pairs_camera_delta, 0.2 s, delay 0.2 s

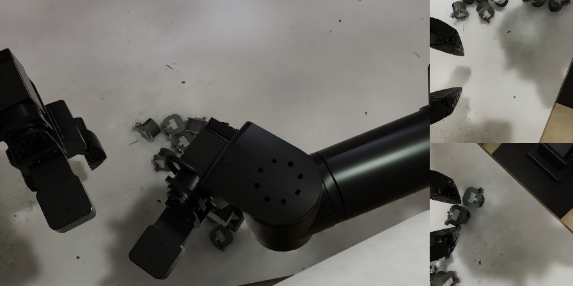R -1 103 805, 2 32 95, -82 -53 19, 36. L -203 44 764, -1 36 93, -89 43 -17, 50. Camera 827, 0 -31 -95

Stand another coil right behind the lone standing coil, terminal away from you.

R: position x=+0 y=+0 z=+1 rotation rx=+0.0 ry=-0.1 rz=+0.1 grip=+15 | L: position x=+1 y=+0 z=+0 grip=+1
